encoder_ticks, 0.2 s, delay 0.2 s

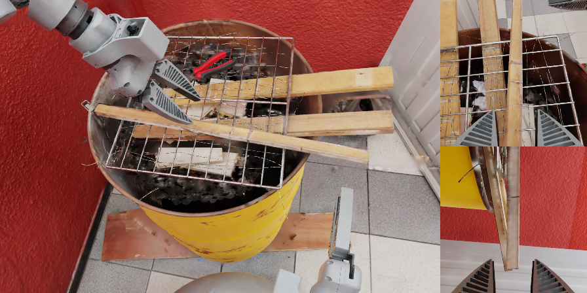R joints -85 -20 -34 -113 -85 -45 -19, 446 -167 200, 100 -9 2, -1 8 100, 45. L joints -36 56 93 -83 -34 14 -69, 567 147 266, 2 -53 -85, -100 6 -6, 46. Camera 246 -25 776, 43 17 -89, 19 -98 -9
1079,1822,1663,761,1075,1536,1829,45,1634,2683,3110,1101,1665,2212,1268,46

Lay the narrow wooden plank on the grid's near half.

done
